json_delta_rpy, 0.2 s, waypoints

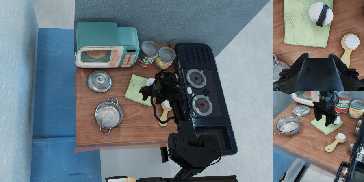R 323 -14 74, 2 1 -100, -25 -97 -2, 35. Camera -13 247 886, 40 -23 -89, -6 -97 22

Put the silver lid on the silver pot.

{"arm": {"position": {"x": 15.5, "y": 33.2, "z": 4.8}, "rotation": {"roll": -0.3, "pitch": 0.4, "yaw": 3.8}}}
